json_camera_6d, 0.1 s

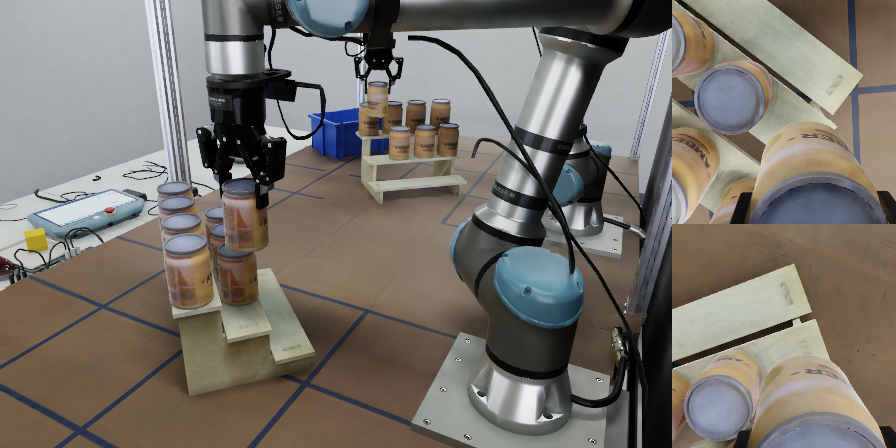R 122 -387 1530, 0 91 42, -100 -3 7, 64. L -131 -37 751, -1 91 41, 85 23 -48, 64. Camera 593, 0 -91 -41
{"right": {"position": [0.122, -0.387, 1.530], "rotation": [-0.079, 0.414, -0.907, -0.997, -0.035, 0.071], "gripper": 0.064}, "left": {"position": [-0.131, -0.037, 0.751], "rotation": [0.533, -0.347, 0.772, 0.846, 0.227, -0.482], "gripper": 0.064}}

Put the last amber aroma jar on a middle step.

{"right": {"position": [0.121, -0.366, 1.539], "rotation": [0.156, 0.411, -0.898, -0.988, 0.062, -0.144], "gripper": 0.024}, "left": {"position": [-0.133, -0.016, 0.760], "rotation": [0.524, -0.349, 0.777, 0.852, 0.223, -0.474], "gripper": 0.024}}
